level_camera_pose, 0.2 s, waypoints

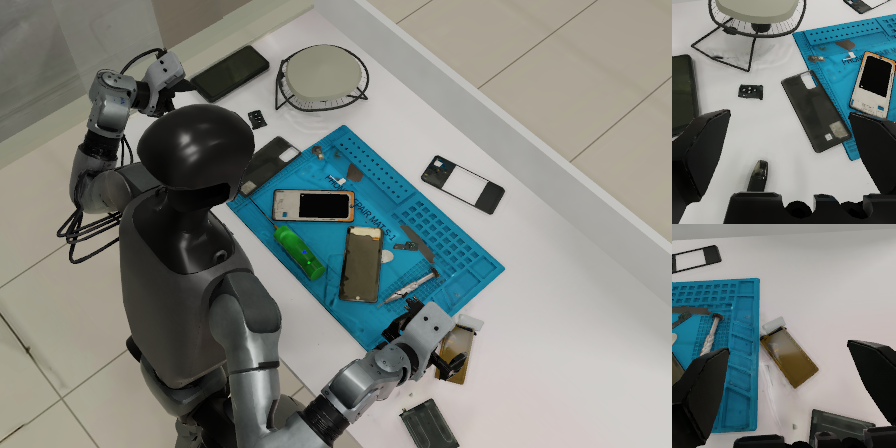R 159 1125 506, 60 55 58, 67 5 -74, 82. L -251 1121 961, 77 56 29, 37 -2 -93, 82. Camera 1284, 0 85 53, 100 0 0
R540781376560555558567505426082 L437780490577556529537498407082

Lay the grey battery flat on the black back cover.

R540787374576553539544503410082 L431783496561575526542498409082
